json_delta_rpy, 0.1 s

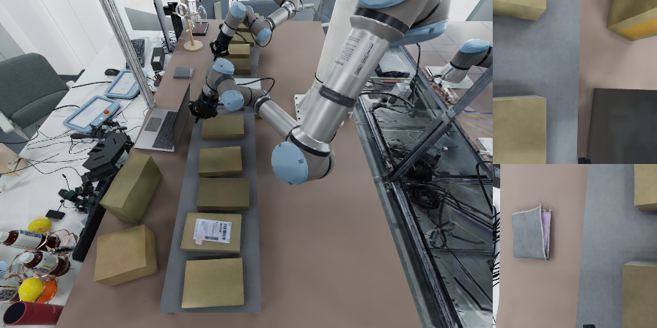R 614 -249 172, 50 2 -87, -87 -2 -50, 0. L 641 273 166, 50 4 -87, 86 6 50, 1. Camera 376 1055 918, 2 -58 -81, -100 -3 0

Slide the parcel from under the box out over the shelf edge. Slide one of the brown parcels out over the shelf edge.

{"right": {"position": {"x": 2.5, "y": -1.1, "z": -5.6}}, "left": {"position": {"x": 1.0, "y": -0.5, "z": -6.0}, "grip": 0.00}}
